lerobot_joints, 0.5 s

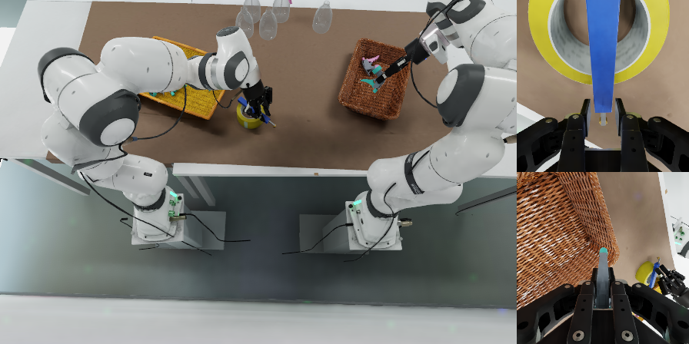R joints -10 -4 -8 -128 31 95 108, 412 -401 153, -25 60 -76, -61 51 60, 16. L joints -16 -4 -36 -137 -37 133 -72, 289 12 79, -26 -34 -90, 78 -62 0, 29. Camera -278 19 1054, 33 1 -94, 3 -100 0
{"right_j1.pos": -10.1, "right_j2.pos": -4.1, "right_j3.pos": -7.8, "right_j4.pos": -128.4, "right_j5.pos": 31.2, "right_j6.pos": 94.6, "right_j7.pos": 107.7, "right_grip.pos": 18, "left_j1.pos": -16.0, "left_j2.pos": -3.6, "left_j3.pos": -35.9, "left_j4.pos": -137.2, "left_j5.pos": -37.2, "left_j6.pos": 132.6, "left_j7.pos": -71.5, "left_grip.pos": 33}

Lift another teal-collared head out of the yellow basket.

{"right_j1.pos": -10.1, "right_j2.pos": 2.8, "right_j3.pos": -7.3, "right_j4.pos": -133.8, "right_j5.pos": 29.8, "right_j6.pos": 106.6, "right_j7.pos": 107.6, "right_grip.pos": 0, "left_j1.pos": -15.3, "left_j2.pos": -8.3, "left_j3.pos": -34.1, "left_j4.pos": -137.1, "left_j5.pos": -36.7, "left_j6.pos": 128.2, "left_j7.pos": -71.1, "left_grip.pos": 46}
